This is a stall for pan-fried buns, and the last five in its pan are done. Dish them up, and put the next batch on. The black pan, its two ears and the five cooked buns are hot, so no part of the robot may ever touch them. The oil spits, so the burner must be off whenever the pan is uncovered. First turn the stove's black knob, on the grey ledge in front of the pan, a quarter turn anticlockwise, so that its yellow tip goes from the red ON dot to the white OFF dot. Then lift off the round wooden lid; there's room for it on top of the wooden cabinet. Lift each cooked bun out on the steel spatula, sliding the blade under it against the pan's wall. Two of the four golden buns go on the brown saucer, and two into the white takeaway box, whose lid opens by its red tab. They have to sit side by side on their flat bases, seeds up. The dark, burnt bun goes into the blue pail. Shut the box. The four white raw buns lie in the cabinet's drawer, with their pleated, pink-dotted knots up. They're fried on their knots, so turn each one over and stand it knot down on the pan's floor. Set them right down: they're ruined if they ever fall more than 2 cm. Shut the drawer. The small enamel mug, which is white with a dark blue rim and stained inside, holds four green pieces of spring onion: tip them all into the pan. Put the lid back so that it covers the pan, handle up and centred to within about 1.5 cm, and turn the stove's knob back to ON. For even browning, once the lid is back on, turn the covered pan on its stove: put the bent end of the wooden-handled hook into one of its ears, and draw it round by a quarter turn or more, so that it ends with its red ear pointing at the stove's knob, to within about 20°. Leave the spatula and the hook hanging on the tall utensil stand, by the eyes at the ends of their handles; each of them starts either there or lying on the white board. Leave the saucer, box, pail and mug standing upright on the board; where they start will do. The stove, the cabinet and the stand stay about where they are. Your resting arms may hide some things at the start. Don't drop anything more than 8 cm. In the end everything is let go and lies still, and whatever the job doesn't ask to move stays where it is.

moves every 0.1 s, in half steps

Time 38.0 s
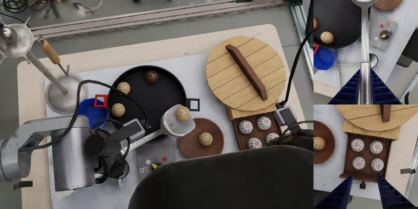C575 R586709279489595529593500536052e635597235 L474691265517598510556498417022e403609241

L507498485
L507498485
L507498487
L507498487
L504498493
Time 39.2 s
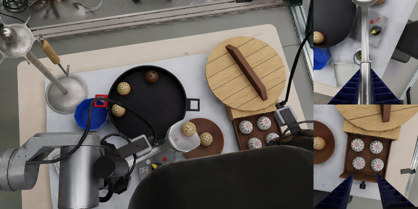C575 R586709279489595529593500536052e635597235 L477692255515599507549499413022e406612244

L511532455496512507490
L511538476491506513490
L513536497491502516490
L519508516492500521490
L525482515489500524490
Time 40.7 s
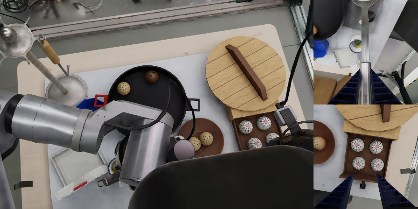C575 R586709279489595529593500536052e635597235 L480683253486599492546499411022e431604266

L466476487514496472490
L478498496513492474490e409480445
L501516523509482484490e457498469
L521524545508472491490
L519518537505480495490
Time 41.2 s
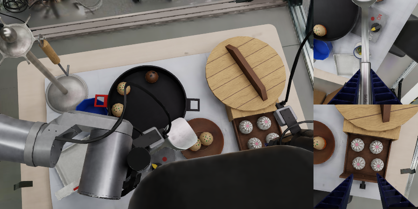C575 R586709279489595529593500536052e635597235 L479684257502600502557500418022e417602258

L516514530503478496490
L519516537503468496490
L516512530502478498490
L509506514502478498490
L508504510502468498490
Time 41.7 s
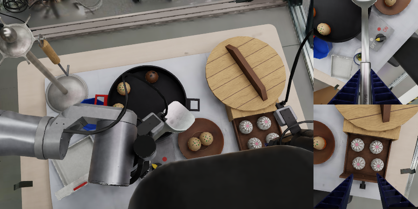C575 R586709279489595529593500536052e635597235 L483686262504600504575500433022e419605259

L507504507502464498490
L505504505502464498490
L504502503502464498490
L505502503503464496490e500524492
L506502501503464496490e500524492
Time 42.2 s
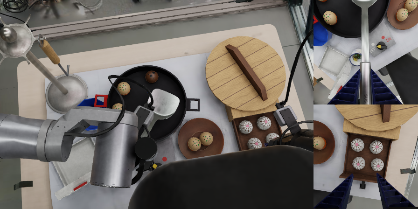C575 R586709279489595529593500536052e635597235 L484687264504600508593500462022e419608258

L504502499502464498490
L506502501502466498490
L505504503500466498490
L505512507498480500490
L502518513496494499490
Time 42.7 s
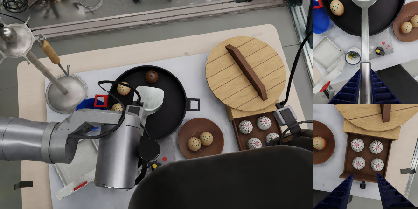C575 R586709279489595529593500536052e635597235 L485689264503600509599498486022e420612258

L502518511
L498516508498498502490
L499514506498498502490
L501512506
L501512506496498501490
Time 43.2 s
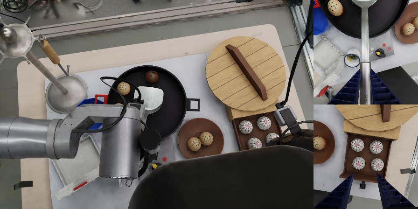C575 R586709279489595529593500536052e635597235 L485692266502600506599498487022e420614258

L501512506
L499508504
L500504502
hold
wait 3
L500516510
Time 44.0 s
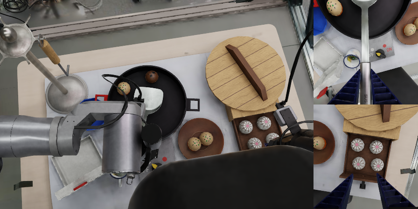C575 R586709279489595529593500536052e635597235 L486694267502600505599498487022e421614258

L500528518
L500524529
L503516535
L503506544
L506500548
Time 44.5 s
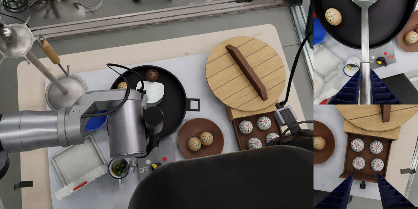C575 R586709279489595529593500536052e635597235 L486698275502600505599499487022e423616259

L505500544
L505502538506498499490
L499498504517498497490
L497494473527500495490
L481474451519506496490e454504466
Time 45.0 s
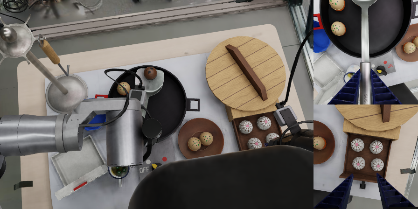C575 R586709279489595529593500536052e635597235 L486697277504598518599499488022e421615257

L465454452511508498490e448488465
L446464475506510499490
L436484483502512498490
L441496490500508500490
L443496490500510500490
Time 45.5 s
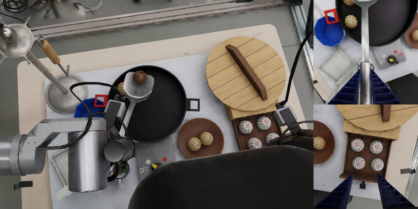C575 R586709279489595529593500536052e635597235 L472692272506598521598498478022e407609246

L437496491500512498490
L438496491500508500490
L441496488500508500490
L442496486500510500490e463470439
L442498486500506500490e469472443
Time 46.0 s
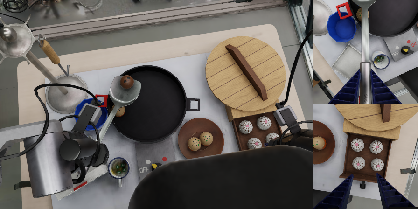C575 R586709279489595529593500536052e635597235 L456692269508598520595498469022e396600233

L471498492
L477498493502504500490
L477498491
L471498490500502500490
L480498490498504500490
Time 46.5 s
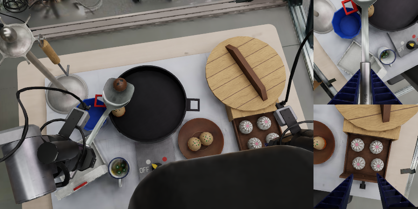C575 R586709279489595529593500536052e635597235 L450692267509597520594498466022e393595226

L483500492
L485500495
L483500494
L485500495500502500490
L487500495
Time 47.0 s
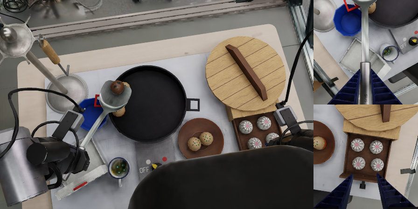C575 R586709279489595529593500536052e635597235 L447691265510598520593498464022e392593222

L486500497
L490500498
L496500499
hold
hold
L482500488500502500490
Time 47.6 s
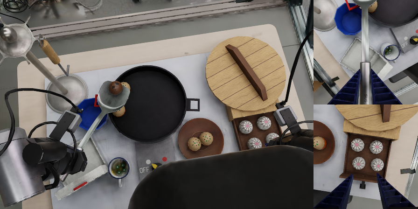C575 R586709279489595529593500536052e635597235 L445692265510597520593498463022e391591220

L468500477
L451502461500504502490
L448502457500508500490
L449502459
L451500461500504500490
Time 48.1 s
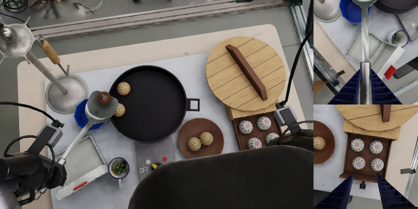C575 R586709279489595529593500536052e635597235 L433692256511597520591498459022e390581209

L445500458500506500490
L447502459
L447502461498502502490
L443502458500506502490
L444502462
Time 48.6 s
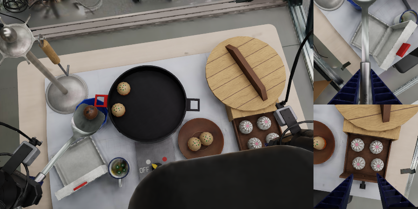C575 R586709279489595529593500536052e635597235 L420692246512597519589498454022e392571200

L447506461496504501490
L443508460493506503490
L456506475
L491490506486498509490
L514474529472500515490
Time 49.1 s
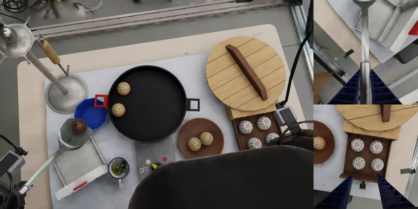C575 R586709279489595529593500536052e635597235 L412692240507599508588498453022e393570200

L528456551472504517490
L526448550472504519490
L519452545476502516490
L516460540481500512490
L507476526490500508490
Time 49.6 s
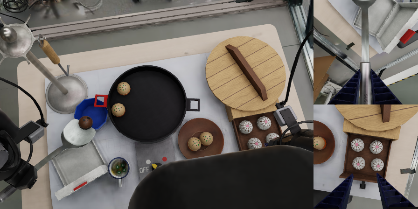C575 R586709279489595529593500536052e635597235 L417682249493599484588498452022e391582215

L505486517e501520516
L501490506498500502490e500512502
L502492502
L493486486509498494490
L484480470521498488490
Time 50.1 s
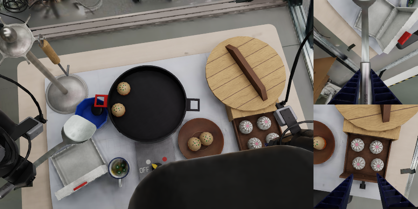C575 R586709279489595529593500536052e635597235 L417679250496599489588498452022e391581214

L511486478518490490490
L548498496514480491490
L567506514507480493490
L565506520503480496490
L574506529503482495490
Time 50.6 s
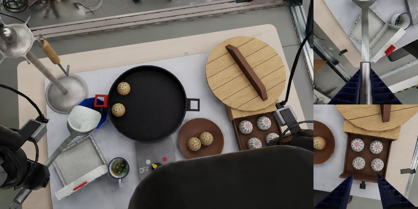C575 R586709279489595529593500536052e635597235 L429679251503600497595497469022e391579211

L543502517503490496490
L543504517503490496490
L556506524503482496490
L566506528503482495490
L541504519502488498490
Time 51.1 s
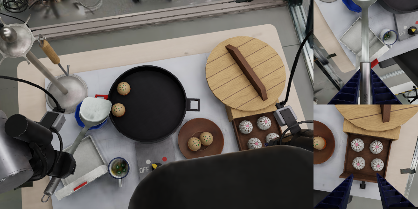C575 R586709279489595529593500536052e635597235 L442681256506600500598494483022e391588220

L534502515502492498490e505536524
L534502513502490498490
L534502511502490498490
L527502510500494498490
L523502509500496498490
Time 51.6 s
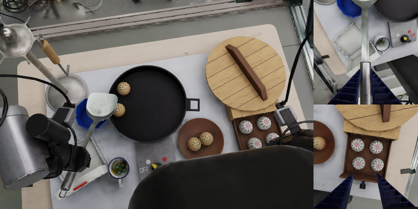C575 R586709279489595529593500536052e635597235 L450682259507600502599493490022e393595226

L515502507500494500490
L513500505
L511500504502496500490
L511502506
L512502502500496500490
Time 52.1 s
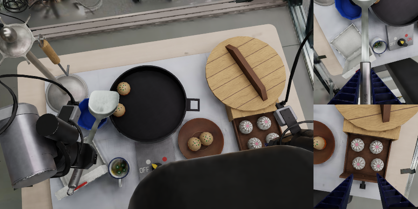C575 R586709279489595529593500536052e635597235 L453682260507600503600493494022e394597228

L512500502
L504500503
hold
hold
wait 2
L522502504500492500490
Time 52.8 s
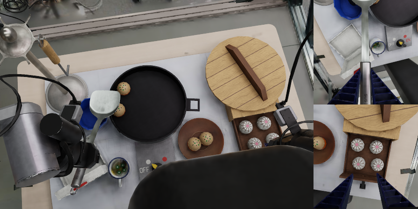C575 R586709279489595529593500536052e635597235 L454682261507600503600493497022e395599231

L543504509502484500490
L565504511502482500490
L571504511502480502490
L575504513502478502490
L543502509500488502490
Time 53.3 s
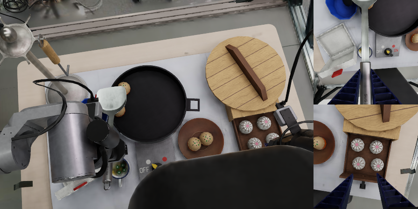C575 R586709279489595529593500536052e635597235 L470683264505600505599495515022e405609244

L543502509500488500490
L557506512502480502490
L575506513502478502490
L545502509502488502490
L545502509502488500490
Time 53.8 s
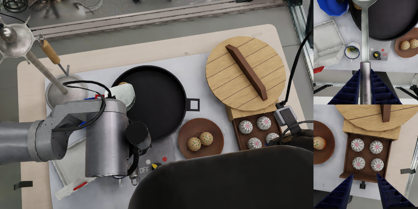C575 R586709279489595529593500536052e635597235 L483684266502600507595496530022e417615254

L557504512502478502490e558496545
L573504513502478502490e575490554
L543502511502488502490
L543504509500486502490
L557506512502478502490
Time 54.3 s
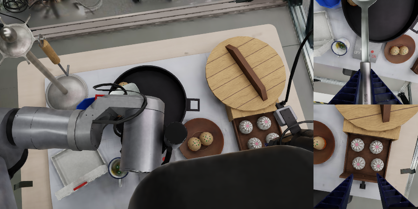C575 R586709279489595529593500536052e635597235 L497685269499600508589497546022e431615263

L573504513502478502490e578488536
L543504509500488502490e547472528
L542502515502486502490
L554506513502478502490
L573504513502478502490
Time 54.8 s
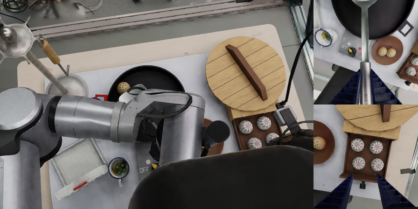C575 R586709279489595529593500536052e635597235 L512687272496600508580498560022e447614269

L543502509502486502490e552480515
L536520515498486500490e535484509
L538538526496482499490
L519548524495486497490
L492548521496496497490
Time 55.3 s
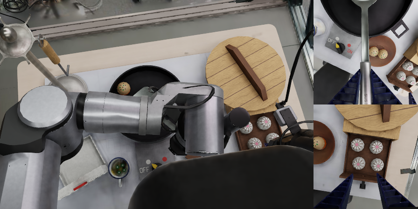C575 R586709279489595529593500536052e635597235 L520694276497600505572498569022e456614269

L473536523
L472522525
L469510532
L466504534
L469502530
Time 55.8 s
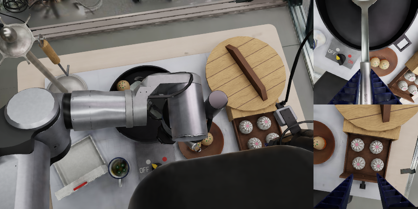C575 R586709279489595529593500536052e635597235 L512698284497600505573499569022e452615269

L476502526504498503490
L500498502512498511490
L518494481521500519490
L512474474515498515490
L485456485510490510490
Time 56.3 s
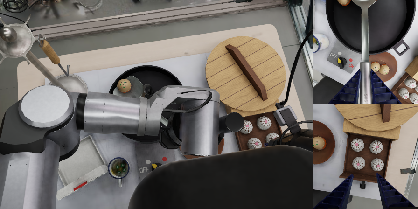C575 R586709279489595529593500536052e635597235 L511695283486598515570499572022e455614270

L454468505505480505490
L440490512500476500490
L438502514500476500490e451482500
L445502511500474500490e455482499
L445500511500474500490
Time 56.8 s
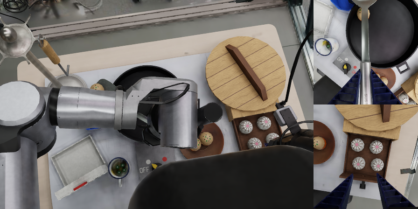C575 R586709279489595529593500536052e635597235 L497693286481597513552498585022e446610270

L455500509500480500490
L468500506500478500490
L472500507500472498490
L474500507500476500490
L482498507500474500490e492490500
